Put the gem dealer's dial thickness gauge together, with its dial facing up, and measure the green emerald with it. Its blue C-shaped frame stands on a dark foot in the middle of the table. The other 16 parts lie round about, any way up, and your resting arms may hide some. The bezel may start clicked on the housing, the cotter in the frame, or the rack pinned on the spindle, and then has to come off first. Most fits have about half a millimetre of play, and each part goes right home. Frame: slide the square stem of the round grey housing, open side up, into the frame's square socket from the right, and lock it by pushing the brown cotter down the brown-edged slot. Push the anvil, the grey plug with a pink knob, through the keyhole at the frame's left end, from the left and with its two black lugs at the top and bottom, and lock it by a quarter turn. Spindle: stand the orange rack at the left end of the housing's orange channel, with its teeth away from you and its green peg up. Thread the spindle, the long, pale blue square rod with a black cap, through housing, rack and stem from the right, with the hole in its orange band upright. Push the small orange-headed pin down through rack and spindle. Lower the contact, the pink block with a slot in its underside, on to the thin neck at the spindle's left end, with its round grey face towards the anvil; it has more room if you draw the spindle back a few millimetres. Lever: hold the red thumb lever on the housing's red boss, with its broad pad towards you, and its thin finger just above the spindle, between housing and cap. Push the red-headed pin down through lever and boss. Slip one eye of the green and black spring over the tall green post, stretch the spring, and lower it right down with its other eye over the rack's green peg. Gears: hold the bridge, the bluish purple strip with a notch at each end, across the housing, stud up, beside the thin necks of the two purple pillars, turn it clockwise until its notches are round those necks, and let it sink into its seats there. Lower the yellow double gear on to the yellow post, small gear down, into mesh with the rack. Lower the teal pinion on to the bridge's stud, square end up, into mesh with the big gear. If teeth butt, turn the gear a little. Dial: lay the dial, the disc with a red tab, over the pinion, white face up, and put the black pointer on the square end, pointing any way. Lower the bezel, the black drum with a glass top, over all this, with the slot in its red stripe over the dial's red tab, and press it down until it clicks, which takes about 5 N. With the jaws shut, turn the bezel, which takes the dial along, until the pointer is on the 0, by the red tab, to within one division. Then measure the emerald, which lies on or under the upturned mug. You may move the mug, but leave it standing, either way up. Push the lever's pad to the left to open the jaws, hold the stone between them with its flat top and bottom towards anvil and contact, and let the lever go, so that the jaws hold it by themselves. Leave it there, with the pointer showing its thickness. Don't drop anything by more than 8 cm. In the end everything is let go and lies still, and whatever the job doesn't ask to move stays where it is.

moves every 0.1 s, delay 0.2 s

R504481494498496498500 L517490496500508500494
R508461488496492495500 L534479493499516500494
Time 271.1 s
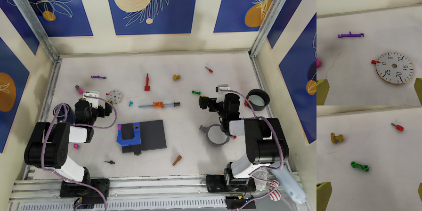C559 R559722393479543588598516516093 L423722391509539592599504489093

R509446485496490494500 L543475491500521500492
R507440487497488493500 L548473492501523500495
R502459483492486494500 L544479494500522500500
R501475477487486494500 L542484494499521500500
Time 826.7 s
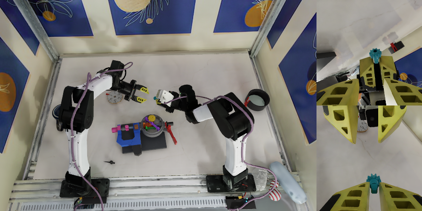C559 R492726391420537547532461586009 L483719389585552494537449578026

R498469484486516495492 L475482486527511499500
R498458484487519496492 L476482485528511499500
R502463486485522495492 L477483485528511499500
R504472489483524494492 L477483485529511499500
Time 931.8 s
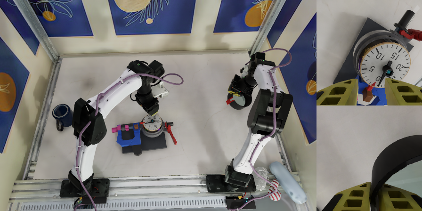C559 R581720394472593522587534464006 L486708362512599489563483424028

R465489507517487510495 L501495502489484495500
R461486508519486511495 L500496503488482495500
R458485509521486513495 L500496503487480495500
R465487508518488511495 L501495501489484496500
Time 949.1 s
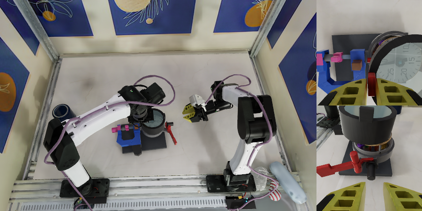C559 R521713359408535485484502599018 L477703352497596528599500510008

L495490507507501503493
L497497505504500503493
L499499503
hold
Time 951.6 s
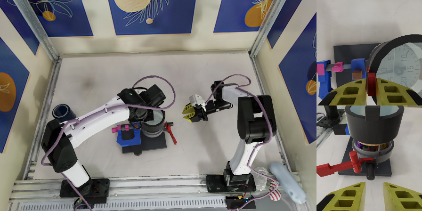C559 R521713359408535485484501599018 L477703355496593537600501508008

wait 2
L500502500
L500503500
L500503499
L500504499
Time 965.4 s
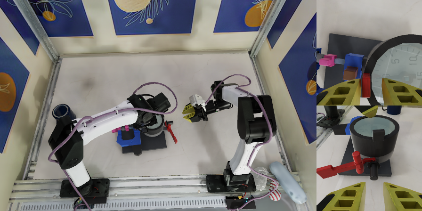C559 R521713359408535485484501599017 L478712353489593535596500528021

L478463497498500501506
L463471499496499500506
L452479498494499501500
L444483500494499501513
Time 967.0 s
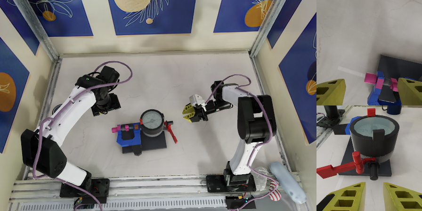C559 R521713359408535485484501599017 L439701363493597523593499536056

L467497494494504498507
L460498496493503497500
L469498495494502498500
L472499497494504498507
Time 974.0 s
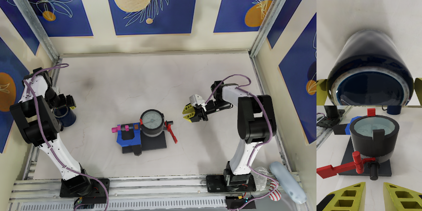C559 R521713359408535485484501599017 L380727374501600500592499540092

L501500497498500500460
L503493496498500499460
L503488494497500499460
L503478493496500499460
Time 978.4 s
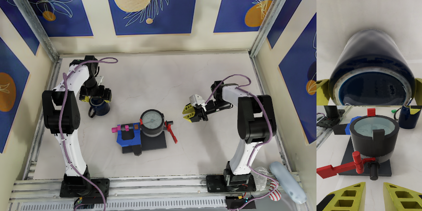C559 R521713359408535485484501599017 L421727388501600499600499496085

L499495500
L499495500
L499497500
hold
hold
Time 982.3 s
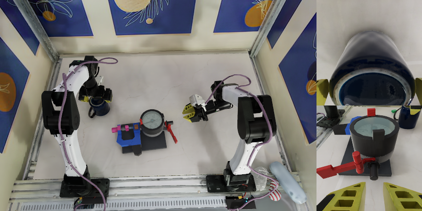C559 R521713359408535485484501599017 L421727388501600500600499496092

L500479497498500500500
L500468502500500500500
L492463498500498500500
L483464491499495500500
L471475479497491500483
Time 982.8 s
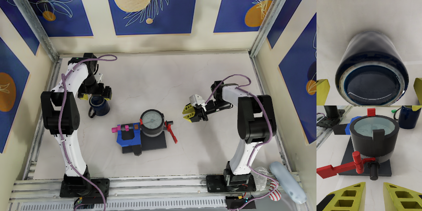C559 R521713359408535485484501599017 L421723389501600501600499496092

L460481475497488500483
L465485478498489500491
L466493475497489500494
L466498475496489500494
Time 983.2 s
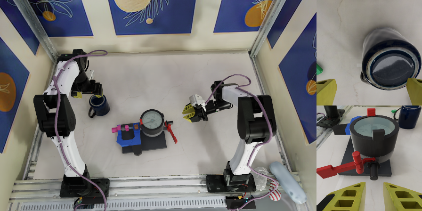C559 R521713359408535485484501599017 L412716388501600502600499506076

L472499478497490499500
L468501480499489500500
L467503481500489500500
L475502486500492500500
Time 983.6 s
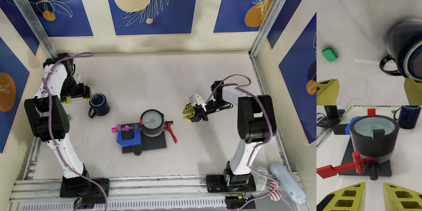C559 R521713359408535485484501599017 L402716382501600499598499518070

L472505489501491500485
L472509490502491500485
L477508490501493500493
L477507491502493501489
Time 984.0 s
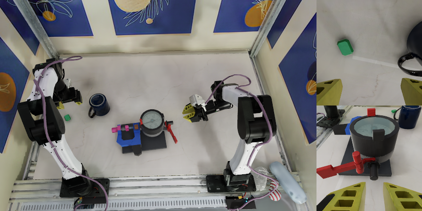C559 R521713359408535485484501599017 L392719377501600498596499528060

L481505494502495501489
L482506493502495501493
L482505494502495501500
L488502496502497501500
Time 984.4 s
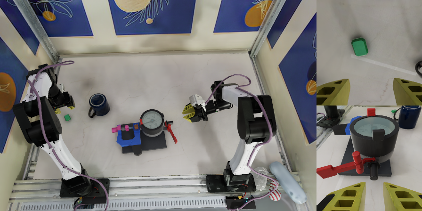C559 R521713359408535485484501599017 L386723374501600498593499536046

L493503498
L497504499
L497505498
L497506498
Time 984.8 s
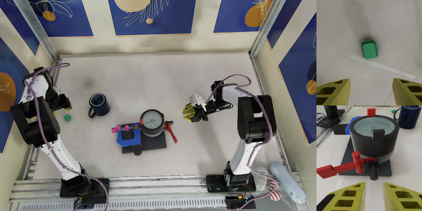C559 R521713359408535485484501599017 L382725373501600499592499540045

L496506498
L496507498500500500500
L496505499
L497503499
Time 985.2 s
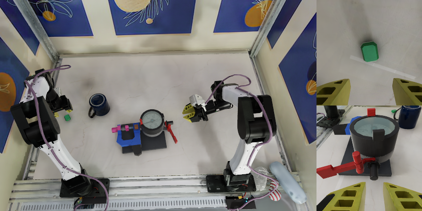C559 R521713359408535485484501599017 L382728372501600499592499540045

L498503498
L498503497
L498503496
L498503496
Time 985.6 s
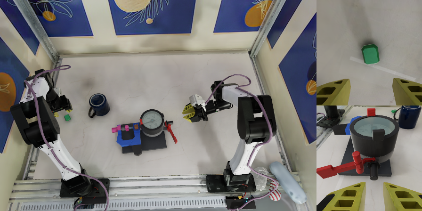C559 R521713359408535485484501599017 L382728373500600501592499540045

L499503496
L500502498
L500502498
L500502499
L500502499
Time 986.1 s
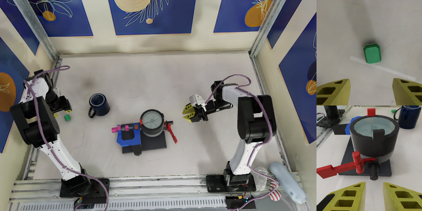C559 R521713359408535485484501599017 L381729372501600500592499540045

hold
hold
hold
hold
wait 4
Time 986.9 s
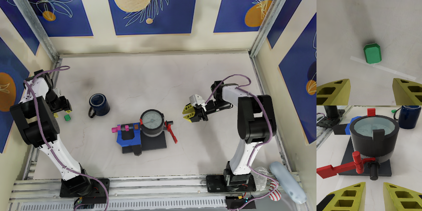C559 R521713359408535485484501599017 L381729372501600500592499540045

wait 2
L501501499507499503500
L502501498513498507500
L502498500520497510500
L498486511528496514500
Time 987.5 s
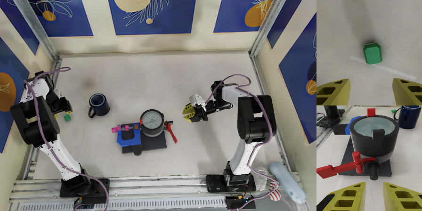C559 R521713359408535485484501599017 L382732370501600499592499540045

L494481521533495516500
L492483523533494517500
L492485524532494517500
L493485525532495517500
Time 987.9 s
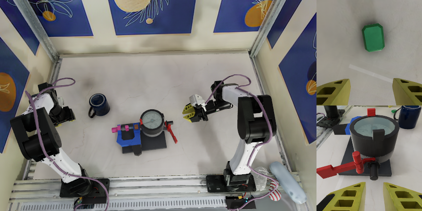C559 R521713359408535485484501599017 L384734364494599514591500542045

L493482526534495517500
L492479526535494518500
L491476527536494518500
L491474528536494518500
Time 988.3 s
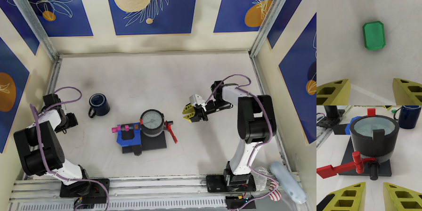C559 R521713359408535485484501599017 L385737363484594531590501544045

L490472528537494517500
L491469528538494517500
L491467528539494517500
L492464528540494518500
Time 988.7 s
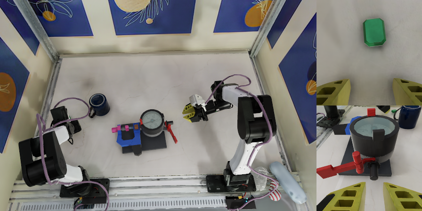C559 R521713359408535485484501599017 L386741362472583548589503546045

L491464526533494514500
L491464524525495509500
L492465521519496506500
L494468519517497504500
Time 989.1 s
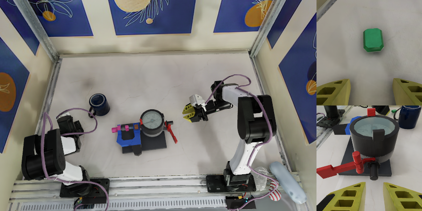C559 R521713359408535485484501599017 L386741363461564566587503549045

L495473516514497503500
L496475514513498503500
L497479512511498502500
L498483509509499502500
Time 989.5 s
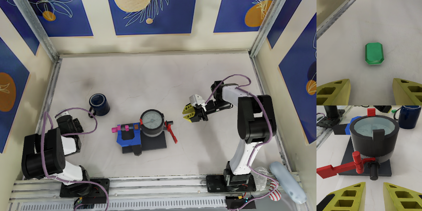C559 R521713359408535485484501599017 L385738366458558569586502551045

L499488506506499501500
L500492504503500501500
L500496501
hold
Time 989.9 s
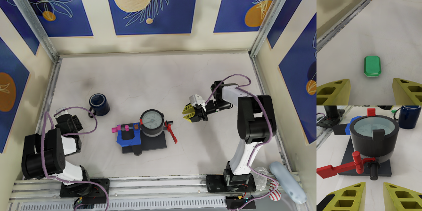C559 R521713359408535485484501599017 L384734368456552573585499552045

hold
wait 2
L498503506502501500500
L496504512504501501500
L495509515505501501500
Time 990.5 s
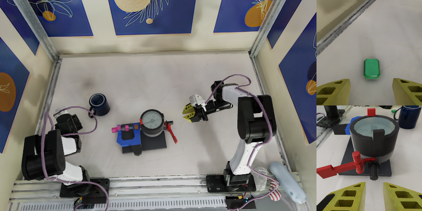C559 R521713359408535485484501599017 L384732369456551574585499552045

L495510516504501500500
L496502515505501501500
L495499516505501501500
L495500515505501500500
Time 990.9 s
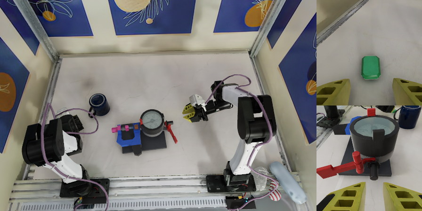C559 R521713359408535485484501599017 L384737370456551573585499552045

L495502512503501500500
L496504510
L496504510
L496504510
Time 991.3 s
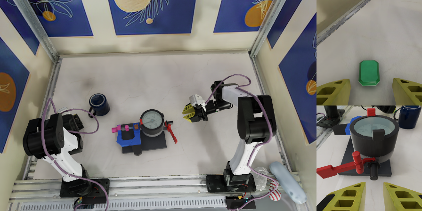C559 R521713359408535485484501599017 L383738372455549575585498552045

L496505508500501499500
L496506508
L497507508
L498508506
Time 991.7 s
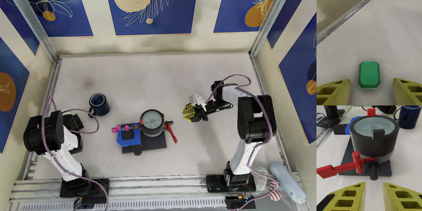C559 R521713359408535485484501599017 L382739373455549575585498553045

L498505505
L498502506
L498502506
L498503505
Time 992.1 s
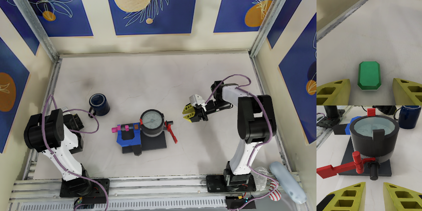C559 R521713359408535485484501599017 L382741374455549574585498553045

L498503505
L499503504
L500501503
L501501501
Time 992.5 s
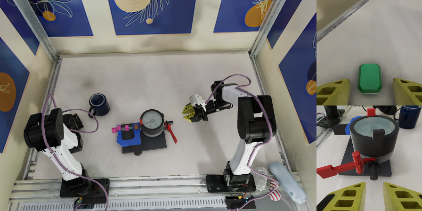C559 R521713359408535485484501599017 L381741375455549575585497553045

L500501500
hold
hold
hold
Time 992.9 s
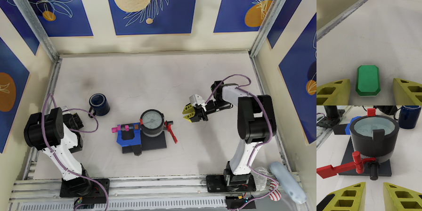C559 R521713359408535485484501599017 L381741375456549575585497552045

hold
L500501499499500500488
L500501500499500500488
L500501499499500500494
L500501499
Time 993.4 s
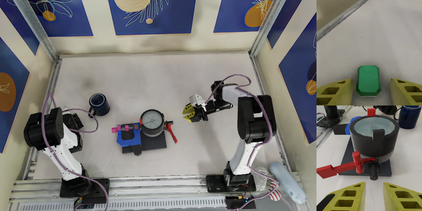C559 R521713359408535485484501599017 L381741375456549575585497552036

L501501500
hold
L501501500499501500493
L501501499499501500493
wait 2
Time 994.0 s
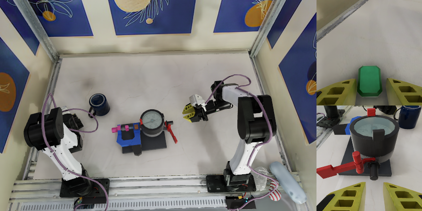C559 R521713359408535485484501599017 L381741375456549575585497552029

hold
hold
L500502498498500499472
L500504497497500499472
L501500496497500499475
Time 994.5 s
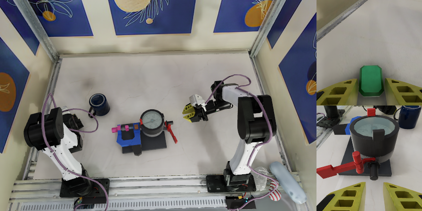C559 R521713359408535485484501599017 L381741375456549575586497552026

L501495496497500499476
L501482498499500499475
L500469501502499500490
L499473503
